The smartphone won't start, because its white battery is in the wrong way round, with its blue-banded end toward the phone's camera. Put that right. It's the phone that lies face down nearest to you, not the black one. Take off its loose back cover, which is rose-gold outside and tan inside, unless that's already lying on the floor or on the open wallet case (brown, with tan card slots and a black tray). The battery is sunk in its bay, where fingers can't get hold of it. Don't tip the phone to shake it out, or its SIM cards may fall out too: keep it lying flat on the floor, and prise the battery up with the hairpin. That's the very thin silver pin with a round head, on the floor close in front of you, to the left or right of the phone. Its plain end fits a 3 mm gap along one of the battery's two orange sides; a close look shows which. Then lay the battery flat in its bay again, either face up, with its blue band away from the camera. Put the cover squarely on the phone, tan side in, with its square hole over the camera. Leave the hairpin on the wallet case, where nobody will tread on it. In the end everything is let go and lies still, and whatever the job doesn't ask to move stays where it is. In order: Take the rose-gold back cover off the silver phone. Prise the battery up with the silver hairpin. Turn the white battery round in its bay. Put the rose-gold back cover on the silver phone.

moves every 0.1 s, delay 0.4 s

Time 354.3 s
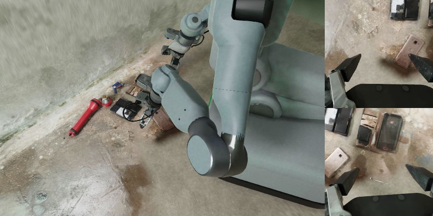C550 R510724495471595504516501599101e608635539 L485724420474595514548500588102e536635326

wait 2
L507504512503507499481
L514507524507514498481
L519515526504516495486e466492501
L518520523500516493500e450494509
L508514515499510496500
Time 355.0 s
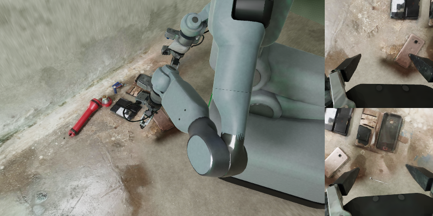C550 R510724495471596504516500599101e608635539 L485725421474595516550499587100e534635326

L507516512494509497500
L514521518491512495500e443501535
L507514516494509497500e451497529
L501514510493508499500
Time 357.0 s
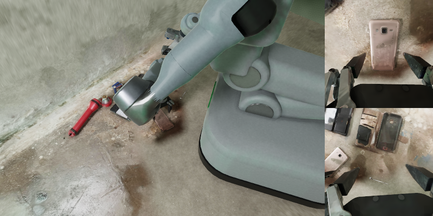C550 R510724495471596504516500599101e608635539 L500748443500600501585500552083e485630364

hold
hold
hold
hold
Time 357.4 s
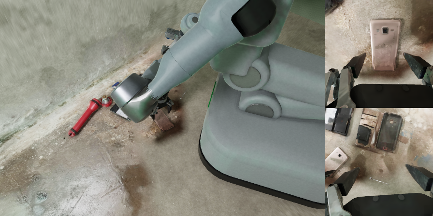C550 R510724495471596504516500599101e608635539 L500748443500600501585500552083e483629365

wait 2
L500504500
L500508500500500501500
L500510499e492495512
L503511498e489492515
L497507498
L498505498
L500503500500500501481e493494509
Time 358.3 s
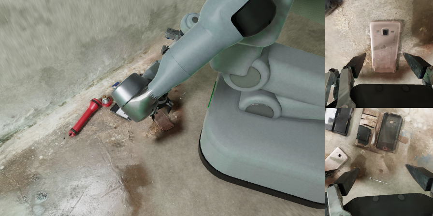C550 R510724495471596504516500599101e608635539 L501750443500600501585500552083e483629367

L500501500500500501481e493494508
L499500499500501501486
L500500499500500500495
L500500499500500500495
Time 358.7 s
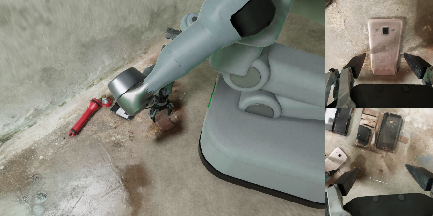C550 R510724495471596504516500599101e608635539 L501753443499600501585500552081e481627370

hold
L500500499500500500506
hold
L500496499
L501492500
L500485501500500500490e488486505
L500481501e485481507
L497487501
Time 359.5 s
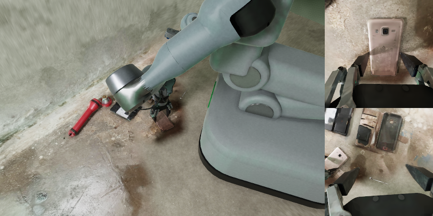C550 R510724495471596504516500599101e608635539 L501753443498600501585501552069e479625372

L500496500
hold
hold
hold
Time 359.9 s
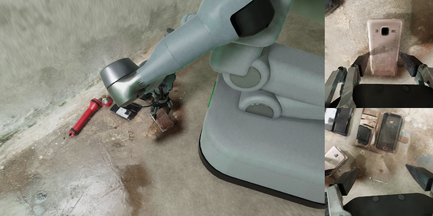C550 R510724495471596504516500599101e608635539 L500747443498600501585501552069e476621373

L487500492
L474500484
L465500479499500500490
L466501481e487476498
L466503481e486475502
L468502482499500500490
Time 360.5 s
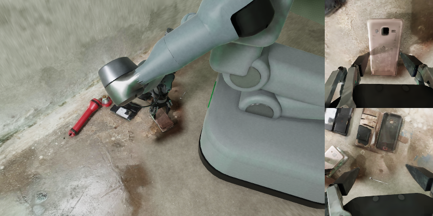C550 R510724495471596504516500599101e608635539 L500747442499600501585500552069e475619372

L480511488
L488520494
L497517497e497500516
L499508497e494494516
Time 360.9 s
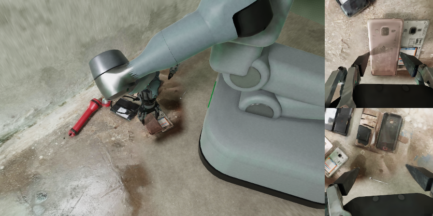C550 R510724495471596504516500599101e608635539 L487748435500600501585500552069e470611369

L497502500
L498502500
L500502501500500500514
L501501501500500500514e498497506
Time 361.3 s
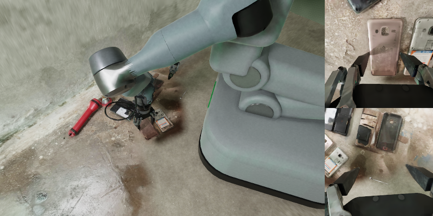C550 R510724495471596504516500599101e608635539 L482753431500600500585499553069e470610372

L502501501500501500512e498497506
hold
hold
hold
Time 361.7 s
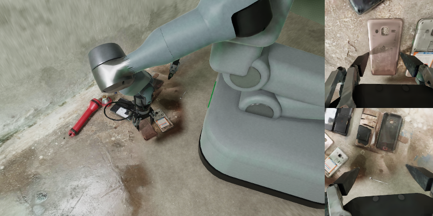C550 R510724495471596504516500599101e608635539 L481754431500600500585500553074e469609374

hold
L500488501
L500477500
L499471501
L501471502
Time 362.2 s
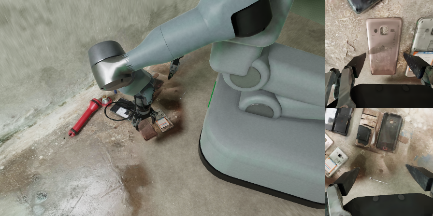C550 R510724495471596504516500599101e608635539 L481754431500600500585500552082e468608375

L501482502e494483500
L501493501e496490504
hold
hold
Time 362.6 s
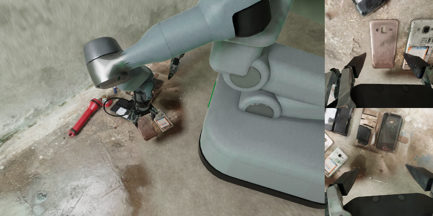C550 R510724495471596504516500599101e608635539 L481746431500600500586501552082e467603372

hold
hold
R506496513 L510498512503505499460
R512491526 L520495523505511497460
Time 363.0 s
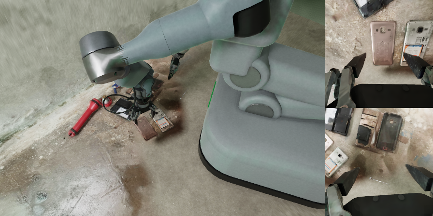C550 R510724495471596504516500599101e608634540 L481742431500600500586500551082e465600373

R510491525 L519495521505510497460
R508496524e496469529 L517498519504510498460
R509501528e493463533 L519500521505511499469e496496523
R508502532 L520500522505511498481e496495525
R509505528 L518500520505511499494
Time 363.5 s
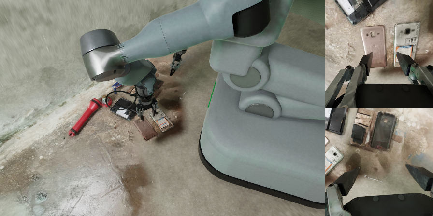C550 R513723502471596505515500599101e610629545 L486741437502600505590496544047e465600375

R509506531e498471518 L519501522505512499500
R508506532e496472517 L520501521505510499500
R504503517 L520502521505511499500
R502501502 L523503524506512499500
